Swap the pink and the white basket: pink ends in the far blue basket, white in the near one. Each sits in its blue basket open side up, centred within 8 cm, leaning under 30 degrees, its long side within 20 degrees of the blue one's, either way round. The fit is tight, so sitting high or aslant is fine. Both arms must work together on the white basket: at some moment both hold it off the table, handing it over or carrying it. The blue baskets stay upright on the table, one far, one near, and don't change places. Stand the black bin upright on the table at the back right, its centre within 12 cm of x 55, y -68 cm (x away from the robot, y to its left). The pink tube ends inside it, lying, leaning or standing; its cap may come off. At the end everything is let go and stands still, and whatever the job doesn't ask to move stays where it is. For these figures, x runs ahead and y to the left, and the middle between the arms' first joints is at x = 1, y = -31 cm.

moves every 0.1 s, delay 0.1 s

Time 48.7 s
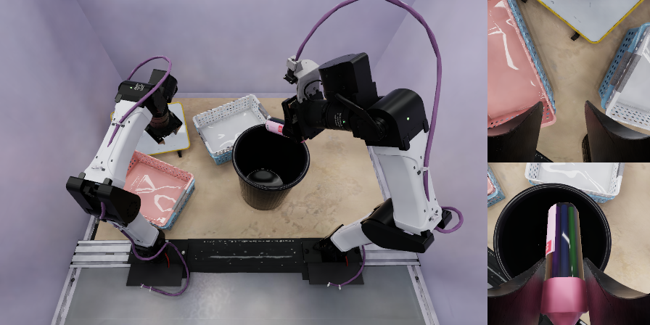C560 R530612341452565558577501563041 L435656364466590528562499578048

R490508495497497496490 L469530482484483512500
R493508497497498496490 L474527483485487511500
R494509497497498497490 L476527483485488510500
R496508498497499497490 L477526483485490510500
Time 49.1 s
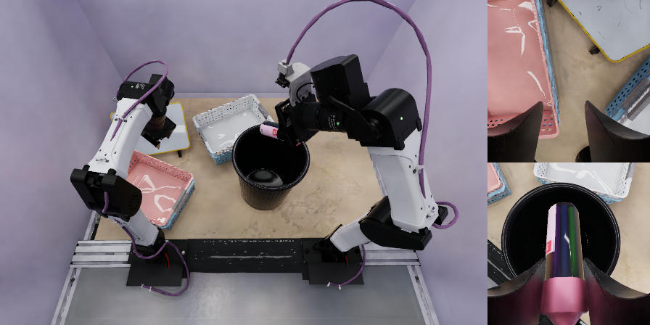C560 R528613339450566556575501566041 L429661363459590518550505586048

R496508499497499497490 L479524483486491509500
R497508499498499497490 L482520484487494509500
R496509499497499496490 L484519485487495508500
R495509498497498496490 L486519486487496508500
